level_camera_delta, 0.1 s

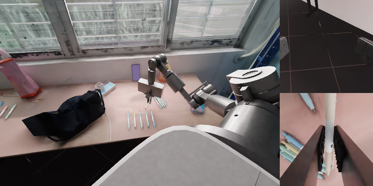R 68 715 656, -1 100 0, -91 -1 42, 10. L -686 827 57, -51 67 54, 73 1 68, 94. Base. Head -43 44. Camera 780, 0 69 72, 100 0 0

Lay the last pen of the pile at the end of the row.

R526505459500473500494 L500500500500500500500 B500500500 E501500
